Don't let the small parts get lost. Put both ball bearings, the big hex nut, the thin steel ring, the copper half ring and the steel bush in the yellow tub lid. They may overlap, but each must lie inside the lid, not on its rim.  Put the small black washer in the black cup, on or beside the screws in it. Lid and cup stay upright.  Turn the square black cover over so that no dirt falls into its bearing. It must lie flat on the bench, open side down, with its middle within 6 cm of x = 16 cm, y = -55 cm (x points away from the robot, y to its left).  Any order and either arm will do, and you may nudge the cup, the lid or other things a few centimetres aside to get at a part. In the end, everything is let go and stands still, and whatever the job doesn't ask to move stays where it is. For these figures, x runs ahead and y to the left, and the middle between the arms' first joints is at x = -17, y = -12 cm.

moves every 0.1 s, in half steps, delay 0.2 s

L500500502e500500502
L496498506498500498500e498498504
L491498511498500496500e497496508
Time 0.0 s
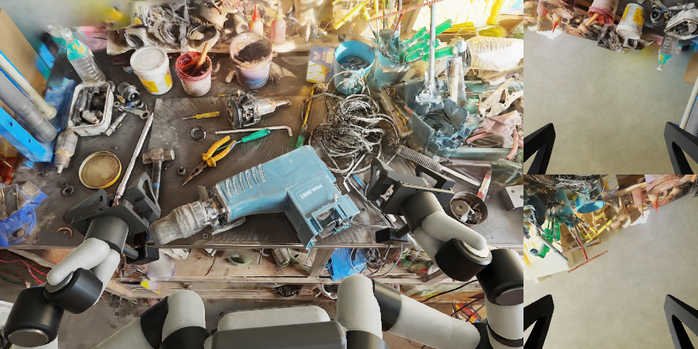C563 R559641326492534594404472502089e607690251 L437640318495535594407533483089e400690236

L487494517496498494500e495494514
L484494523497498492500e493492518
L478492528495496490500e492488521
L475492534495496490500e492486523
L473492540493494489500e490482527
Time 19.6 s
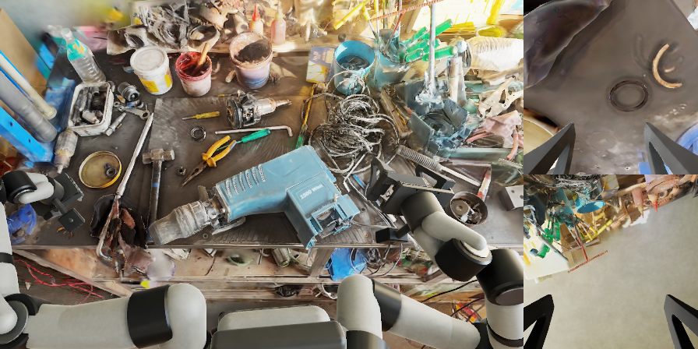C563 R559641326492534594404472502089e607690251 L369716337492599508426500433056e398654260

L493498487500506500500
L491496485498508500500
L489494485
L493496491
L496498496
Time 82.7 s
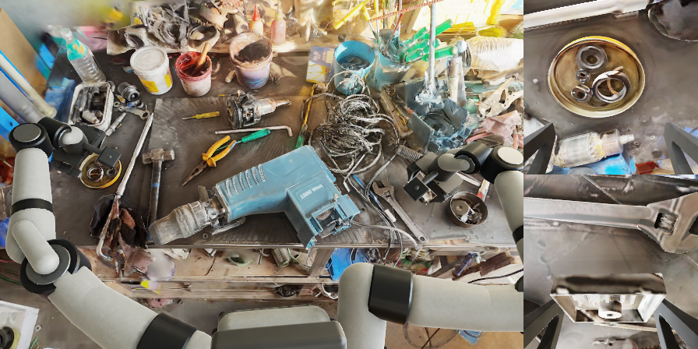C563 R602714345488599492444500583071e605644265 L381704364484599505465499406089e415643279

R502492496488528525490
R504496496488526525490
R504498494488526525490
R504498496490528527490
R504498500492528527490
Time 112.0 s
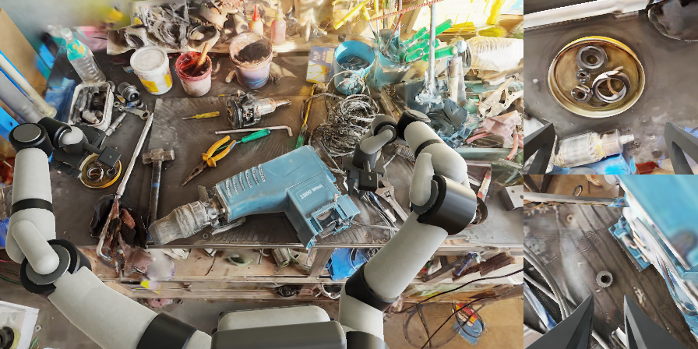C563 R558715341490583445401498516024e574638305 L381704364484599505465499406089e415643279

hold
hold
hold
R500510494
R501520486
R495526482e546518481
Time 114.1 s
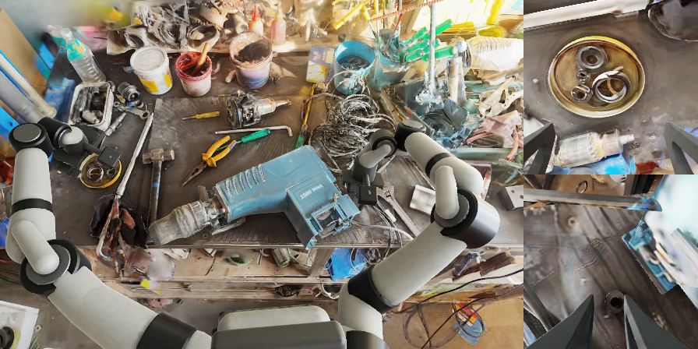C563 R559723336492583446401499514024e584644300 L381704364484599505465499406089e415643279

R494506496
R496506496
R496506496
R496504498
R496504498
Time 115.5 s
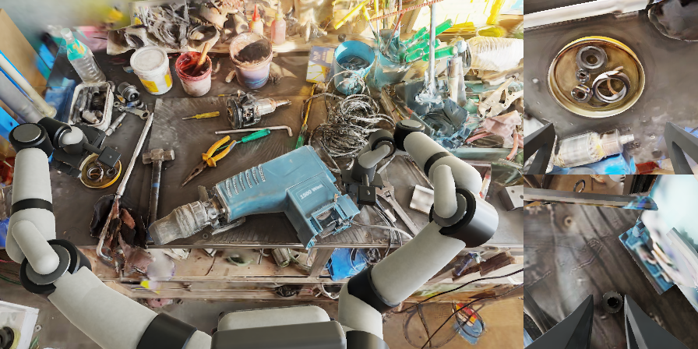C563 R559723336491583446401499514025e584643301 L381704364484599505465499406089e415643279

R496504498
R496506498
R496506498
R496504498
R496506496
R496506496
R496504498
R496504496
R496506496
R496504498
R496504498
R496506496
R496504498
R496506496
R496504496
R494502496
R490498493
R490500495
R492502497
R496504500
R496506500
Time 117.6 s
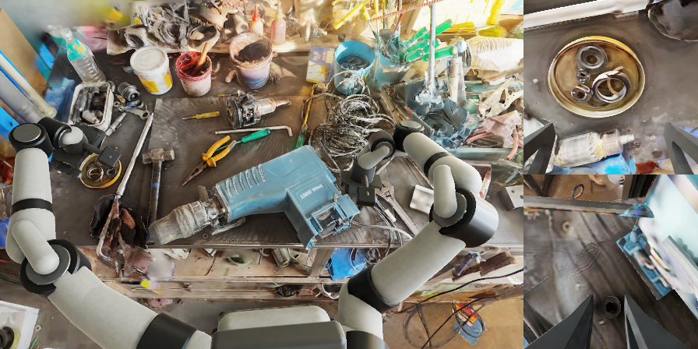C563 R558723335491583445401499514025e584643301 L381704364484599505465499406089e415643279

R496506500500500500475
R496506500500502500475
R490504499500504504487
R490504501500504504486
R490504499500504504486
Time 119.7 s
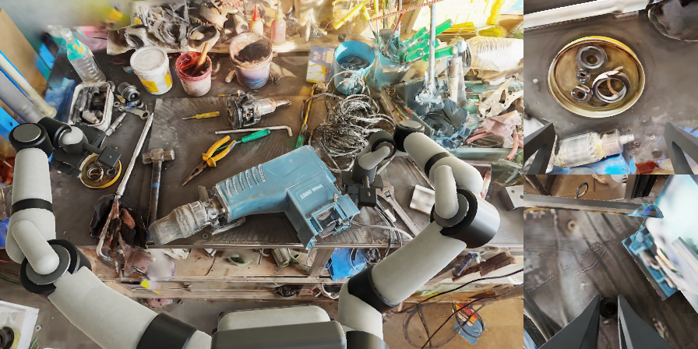C563 R559723335492583445401500514014e583642300 L381704364484599505465499406089e415643279

R522440532509518493490
R544430529515526491490
R569432519517530489490e526460446
R580454506515530491490e540476443
R574476498512526495490
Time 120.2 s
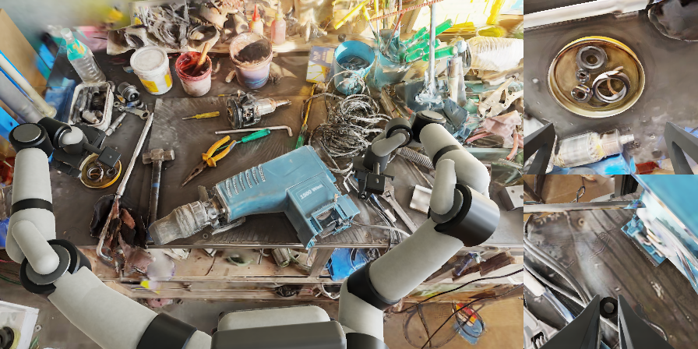C563 R565711340486586451404501529014e580635298 L381704364484599505465499406089e415643279

R569486495512524497490
R566492497512526497490
R566492499514526497490
R568494497514526495490
R569498495514526495490
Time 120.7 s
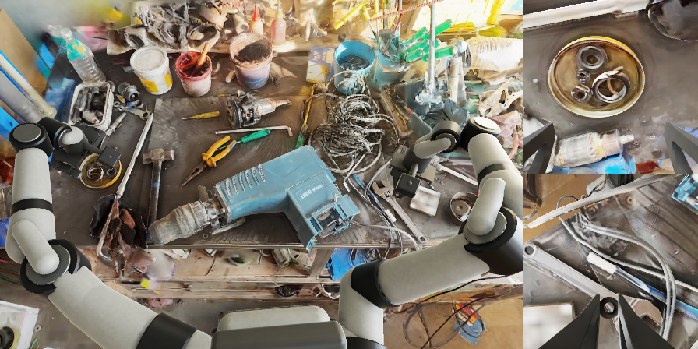C563 R585707338482591462414504550014e588632286 L381704364484599505465499406089e415643279

R568496499514526497490
R566496499514524497490
R568498497512524495490
R568498497512526495490
R560498500512522497490
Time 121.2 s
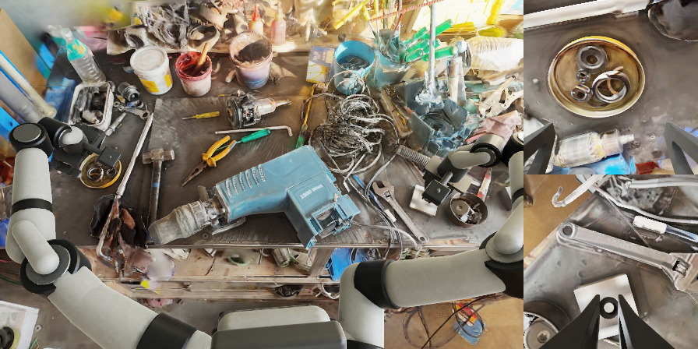C563 R603707335480595475427502568014e594632278 L381704364484599505465499406089e415643279

R558498498508512499490e525524484
R562500497506504500490e528538496
R549502494
R547506493
R553508492
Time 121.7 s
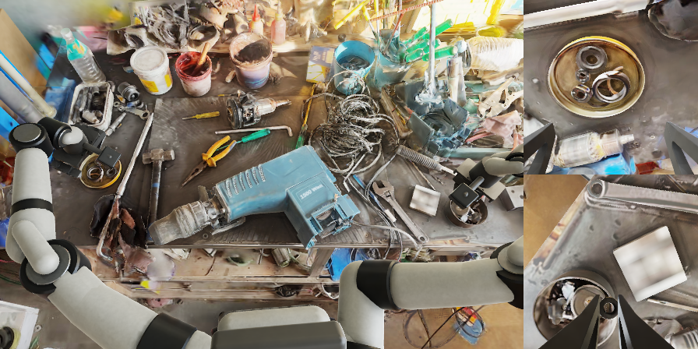C563 R620706334481597485436500577014e598636275 L381704364484599505465499406089e415643279

R540508495
R530514496
R532516496
R530516496
R514526497
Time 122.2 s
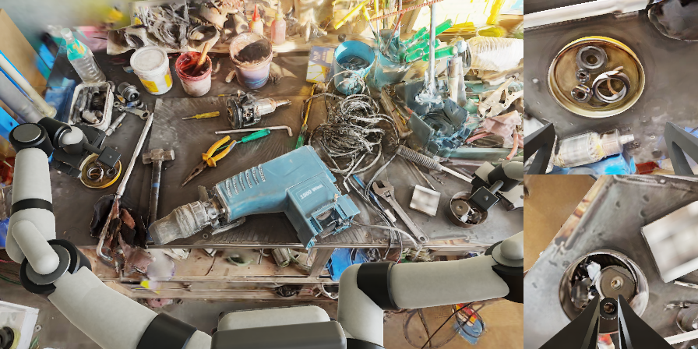C563 R630708333480597484436499577014e601644278 L381704364484599505465499406089e415643279

R510524503
R508522501
R506516496
R502512502
R498510506e495504512
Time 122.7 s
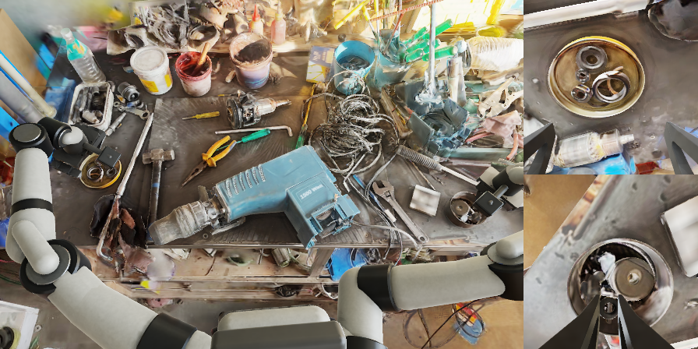C563 R634713331480597483436500577014e603650280 L381704364484599505465499406089e415643279

R498514504e495502514
R500510500
R502510502
R500512504
R500508504502502500514
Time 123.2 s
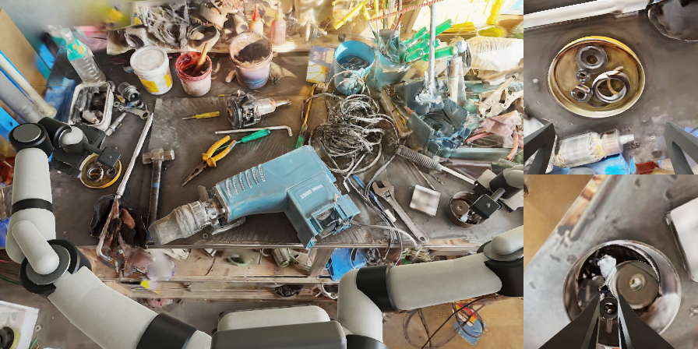C563 R634716331480597484436500577014e603651282 L381704364484599505465499406089e415643279

R498502506502502502512
R498500506502502502510
hold
hold
hold
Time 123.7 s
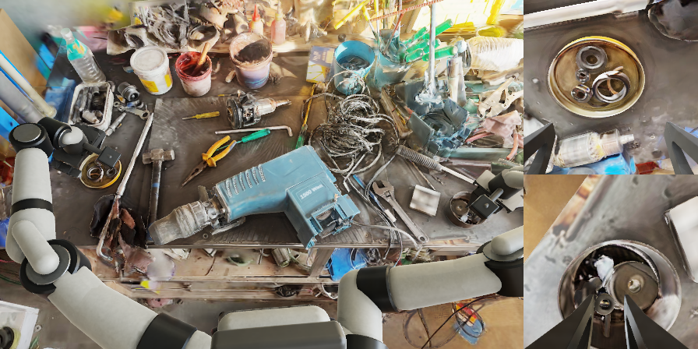C563 R634717332479597484436499577024e603652282 L381704364484599505465499406089e415643279

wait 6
R500488502502502498500
R502476502504504496500
R504456506508510495509
R505446508509514493509
R515432509509516489533
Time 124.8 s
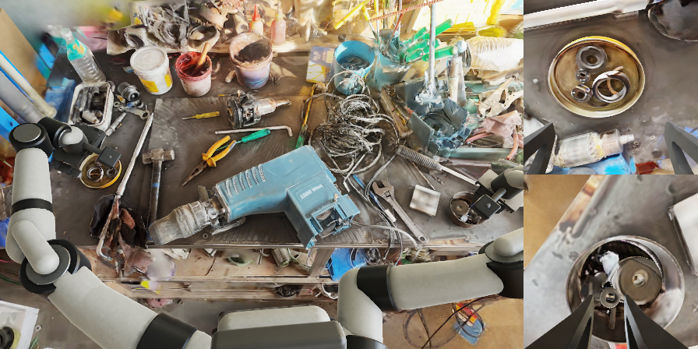C563 R635715332482597486438500578026e602649281 L381704364484599505465499406089e415643279

R523424512511518485529
R529432510509518487536
R527444508509514491522e497482484
R524464502502508494521e507502490
R518476501502504498511
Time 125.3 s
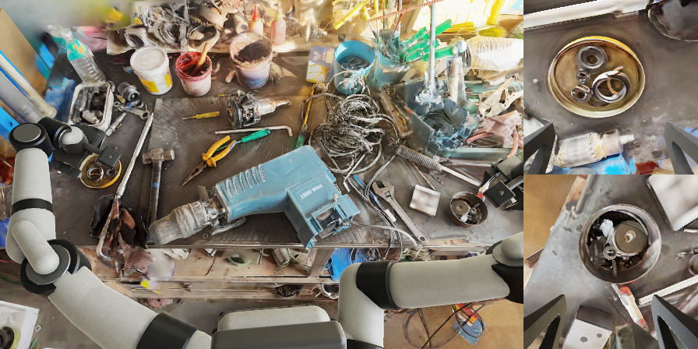C563 R640699334490599495449499586074e599639277 L381704364484599505465499406089e415643279

R506488504502500502506
hold
R496506498
R498504500
hold
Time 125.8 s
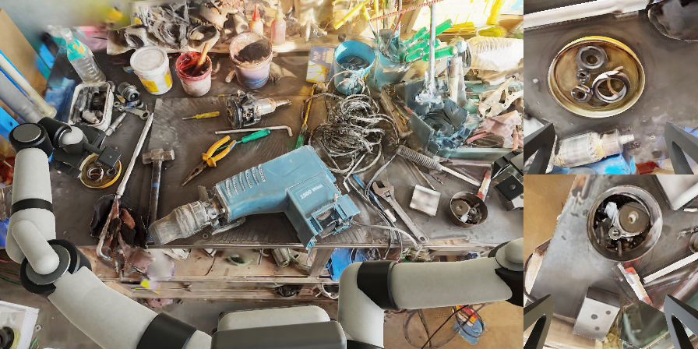C563 R644694334493600497452499588089e600640276 L381704364484599505465499406089e415643279

hold
hold
hold
hold
hold
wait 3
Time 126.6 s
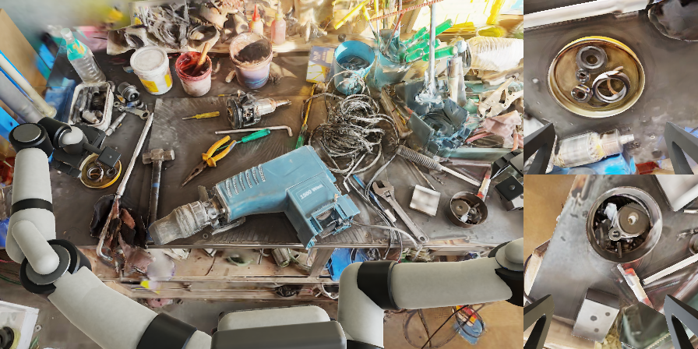C563 R643694334492600497452499588089e600640277 L381704364484599505465499406089e415643279

hold
hold
hold
hold
hold
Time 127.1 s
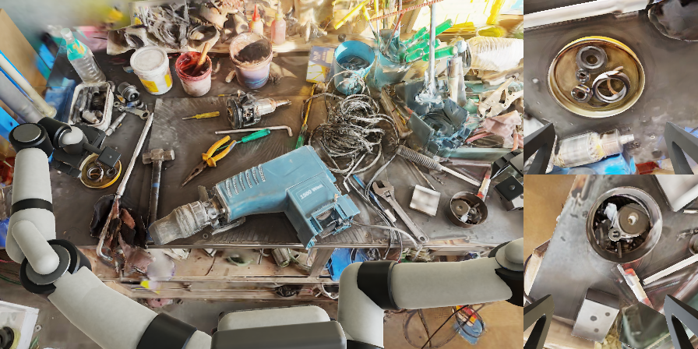C563 R643694334492600497452499588089e600640277 L381704364484599505465499406089e415643279

done
